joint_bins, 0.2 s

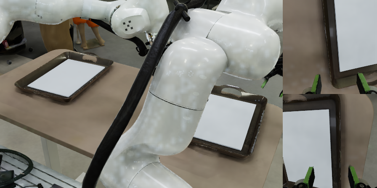R joints -17 24 -1 -85 17 101 -24, 642 -541 145, -2 29 -96, 6 -96 -29, 57. L joints -51 40 -1 -63 -5 120 -53, 489 -250 145, 11 -29 -95, 6 -95 29, 58. Camera -410 -641 704, 74 43 -52, 51 -86 0

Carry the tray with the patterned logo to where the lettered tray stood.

done
